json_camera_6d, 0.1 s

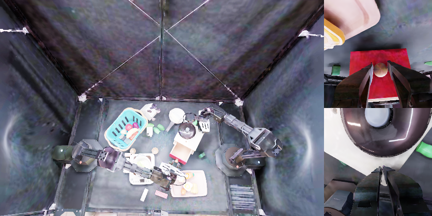R 238 142 1161, -15 62 77, 1 -77 63, 0. L 86 343 1136, 24 -12 96, -89 -43 17, 23. Camera 1225, 2 -44 -90
{"right": {"position": [0.238, 0.142, 1.161], "rotation": [-0.988, -0.103, -0.116, 0.007, -0.774, 0.633], "gripper": 0.000}, "left": {"position": [0.086, 0.343, 1.136], "rotation": [-0.395, 0.894, 0.213, -0.886, -0.432, 0.169], "gripper": 0.023}}

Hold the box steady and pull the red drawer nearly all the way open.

{"right": {"position": [0.243, 0.149, 1.166], "rotation": [-0.991, -0.095, -0.098, 0.009, -0.763, 0.646], "gripper": 0.000}, "left": {"position": [0.080, 0.352, 1.115], "rotation": [-0.386, 0.898, 0.211, -0.882, -0.426, 0.199], "gripper": 0.000}}
